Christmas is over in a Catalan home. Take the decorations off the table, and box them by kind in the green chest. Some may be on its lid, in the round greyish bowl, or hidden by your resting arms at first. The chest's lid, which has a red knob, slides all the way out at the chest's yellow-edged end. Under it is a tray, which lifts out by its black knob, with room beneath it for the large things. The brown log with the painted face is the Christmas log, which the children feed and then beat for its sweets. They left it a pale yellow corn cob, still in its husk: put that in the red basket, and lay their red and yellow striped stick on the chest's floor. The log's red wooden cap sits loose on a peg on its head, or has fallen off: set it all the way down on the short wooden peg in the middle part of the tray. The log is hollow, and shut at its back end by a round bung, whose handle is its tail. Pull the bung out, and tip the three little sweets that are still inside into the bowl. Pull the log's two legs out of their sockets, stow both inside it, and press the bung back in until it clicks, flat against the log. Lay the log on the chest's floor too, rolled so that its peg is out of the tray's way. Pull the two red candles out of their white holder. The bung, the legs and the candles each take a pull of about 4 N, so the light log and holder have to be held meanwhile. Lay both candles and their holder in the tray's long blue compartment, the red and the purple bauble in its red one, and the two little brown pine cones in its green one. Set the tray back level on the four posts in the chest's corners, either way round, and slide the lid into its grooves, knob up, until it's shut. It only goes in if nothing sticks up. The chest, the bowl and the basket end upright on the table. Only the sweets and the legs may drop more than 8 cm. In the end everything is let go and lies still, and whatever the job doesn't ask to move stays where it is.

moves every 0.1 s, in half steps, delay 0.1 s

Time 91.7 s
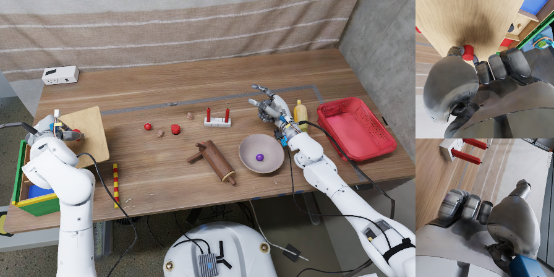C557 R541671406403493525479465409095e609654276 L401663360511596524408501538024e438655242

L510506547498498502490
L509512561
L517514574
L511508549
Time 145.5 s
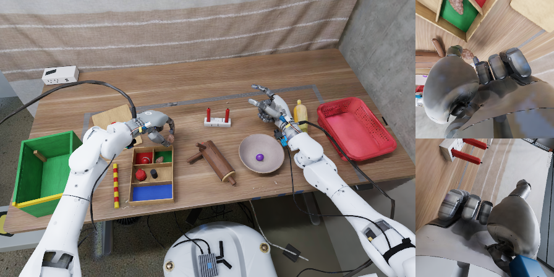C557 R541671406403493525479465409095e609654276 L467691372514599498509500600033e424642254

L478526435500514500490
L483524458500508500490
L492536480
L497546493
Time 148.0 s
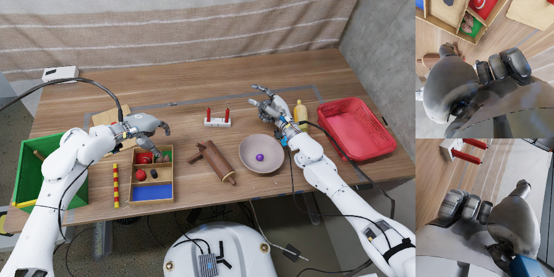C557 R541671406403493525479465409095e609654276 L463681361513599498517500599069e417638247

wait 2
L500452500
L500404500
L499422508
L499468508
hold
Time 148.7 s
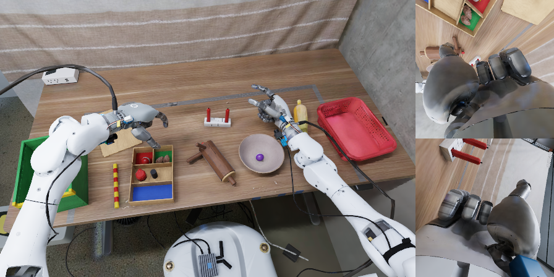C557 R541671406403493525479465409095e609654276 L463669361513599498517500599069e416635248

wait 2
L500504502e502502502
L496512509498494500500e507508503
L492526519496484499500e518520503
L489536528496476501500e526530501
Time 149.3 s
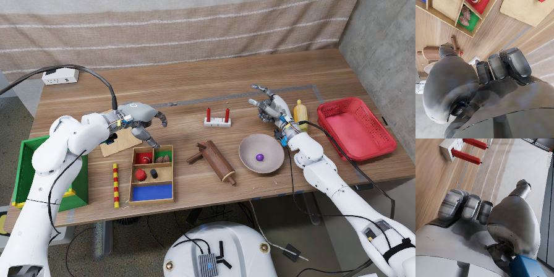C557 R541671406403493525479465409095e609654276 L462670363513599498513501599069e417637248

L486544532496470501500e535538498
L479544535498462500500e542544496
L471548533498456498500e550550493
L466548530498450498500e558552493
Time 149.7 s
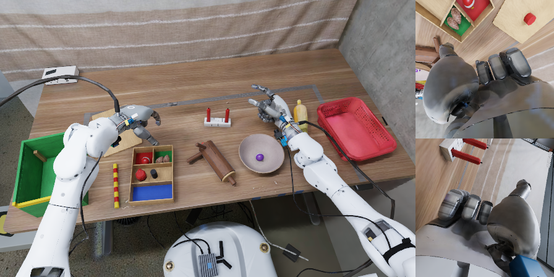C557 R541671406403493525479465409095e609654276 L456679370511599499488503599069e424644248

L457548523499444496500e565552492
L453544512499442494500e571550489
L446540496500438492500e576546486
L442534481501436492500e579542482
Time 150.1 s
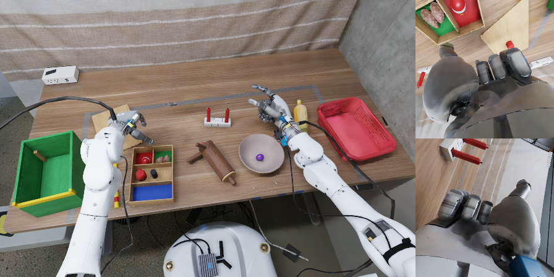C557 R541671406403493525479465409095e609654276 L445688375512599503449503586069e437654246

L441530467501436492500e579538480
L444528451502436490500e581532481
L446524439504436489500e579526478
L450522428506438491500e575520477
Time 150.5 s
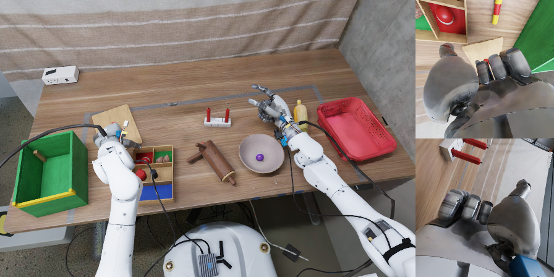C557 R541671406403493525479465409095e609654276 L431693368512599511416504554069e453661243

L457520423504444491500e569516478
L466516422503450493500e563510481
L473512428503456493500e554506484
L481512437503464494500e545504486
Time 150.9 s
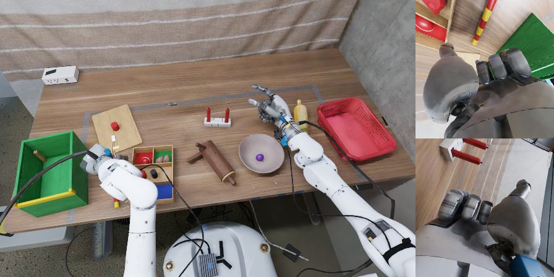C557 R541671406403493525479465409095e609654276 L422695353510598519402507518069e466664240

L489510451503472496500e532502490
L495506471502484498500e520502493
L500502490e509500496
hold
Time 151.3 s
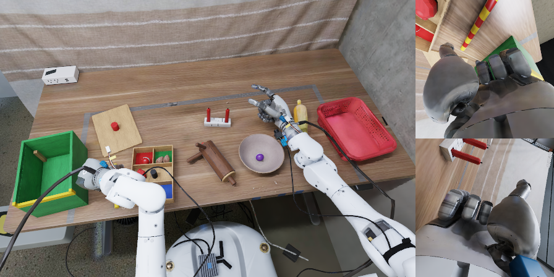C557 R541671406403493525479465409095e609654276 L419696344509597523400509501069e471664238

hold
hold
hold
L501506494496500499460
L502512490492500499460
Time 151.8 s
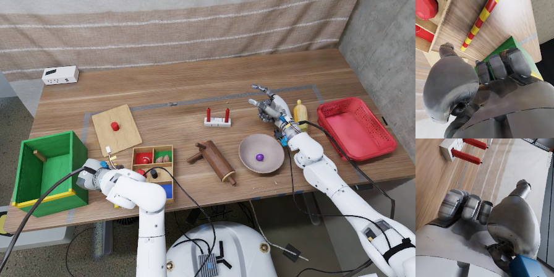C557 R541671406403493525479465409095e609654276 L419696344508597522400508501058e472664238

L505524485486502499487e525498509
L506528481482502501500e530498512
L511536476478500496500
L506536477478500498500
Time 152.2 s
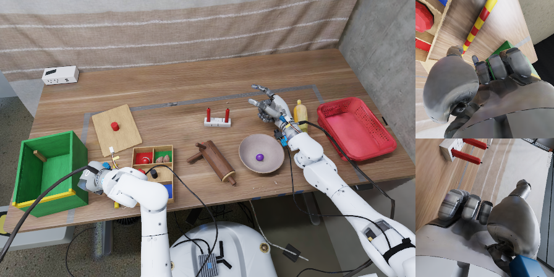C557 R541671406403493525479465409095e609654276 L420701340508599512400508501029e475664239

L505536485486502499500
L506540491490502498500
L503536493494500499500e514498503
L502528498e512498500
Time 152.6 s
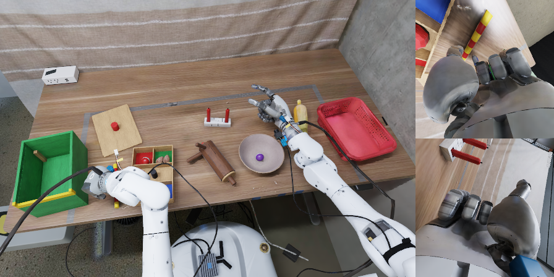C557 R541671406403493525479465409095e609654276 L421708337509600503400509501029e476664240

L502516498500500500470
L500508498500500500470
L500502498500500500491
L500502498498500500492
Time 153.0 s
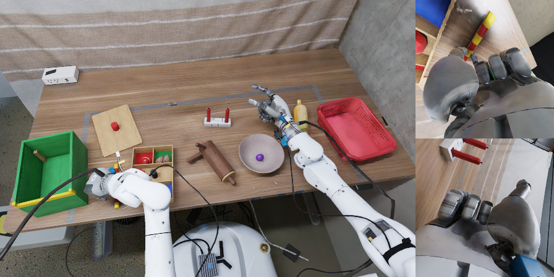C557 R541671406403493525479465409095e609654276 L422710337509600502400509501012e477664240

L500502498498500500492
L500494500
L500488500
L500462502
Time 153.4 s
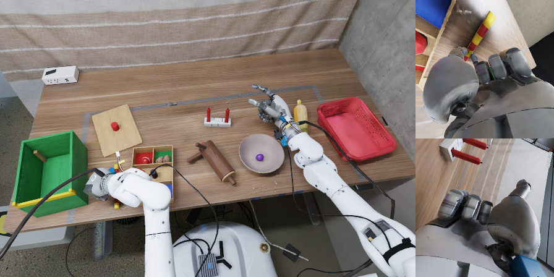C557 R541671406403493525479465409095e609654276 L422710337509600501400509501012e477664240

L499438504
L497416506
L497408504
L497424504e532492522
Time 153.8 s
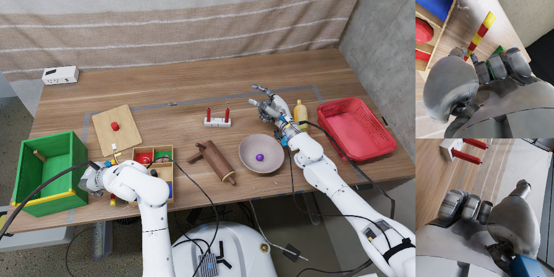C557 R541671406403493525479465409095e609654276 L422698337509600500400509501012e478663242

L499444504e543490520
L502474500
L498492500
hold
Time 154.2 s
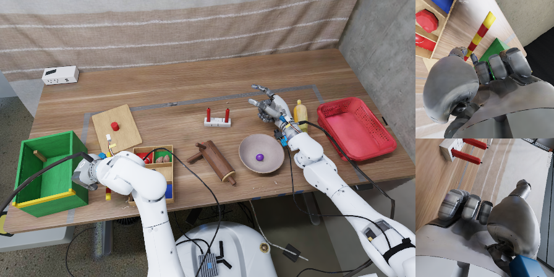C557 R541671406403493525479465409095e609654276 L422688337509600502400509501012e482662245

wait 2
L482488499
L466474498500498502491
L435450498500498508491
L417438497499498508491e481492535
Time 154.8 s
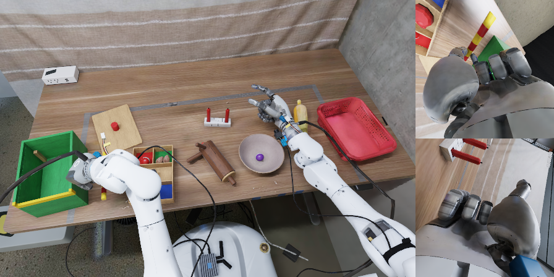C557 R541671406403493525479465409095e609654276 L417686337508600501400508501012e480662247

L405430497498496510491e484490544
L405430497500496508491
L411448498500496508491
L417462497500496508491e479488535
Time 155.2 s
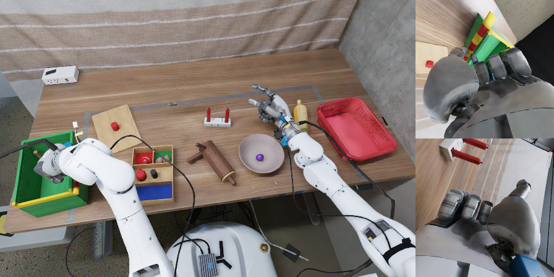C557 R541671406403493525479465409095e609654276 L401674337503600500400503500012e475660254

L427472499499496508491e491486537
L431478501499496506491
L426482503499496506491
L422482502497496507491
